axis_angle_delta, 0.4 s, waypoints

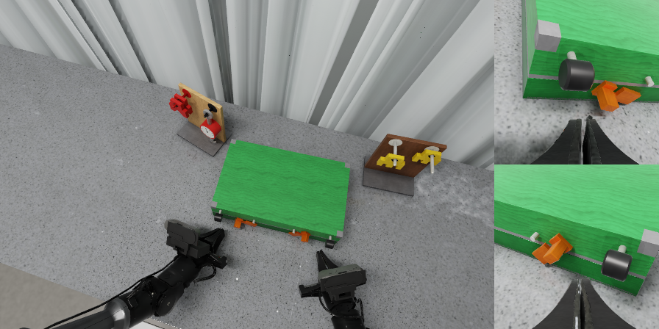R 341 -111 54, 81 43 -41, 47 -88 1, 0. L 326 137 38, 82 -33 -47, -15 -92 37, 5. Camera 156 12 807, 43 13 -89, 29 -96 0

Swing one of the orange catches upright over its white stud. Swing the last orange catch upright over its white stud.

right position: 3.0 2.5 -0.8; rotation: 0.58 -0.81 0.06 1.0
left position: 3.1 -1.8 -0.9; rotation: 0.16 -0.96 -0.25 1.3; gripper: 0.0
